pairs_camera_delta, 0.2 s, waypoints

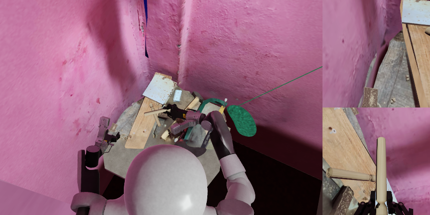R 25 15 1286, -83 -20 51, -11 -85 -51, 19. L -267 141 1303, 16 -32 93, 97 23 -9, 55. Camera 1273, 2 -46 -89

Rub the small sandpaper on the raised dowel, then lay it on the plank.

R: position x=+0 y=+0 z=+0 rotation rx=+0.0 ry=+0.0 rz=+0.0 grip=-19 | L: position x=-1 y=-5 z=+6 rotation rx=+0.5 ry=-0.8 rz=-1.7 grip=+1
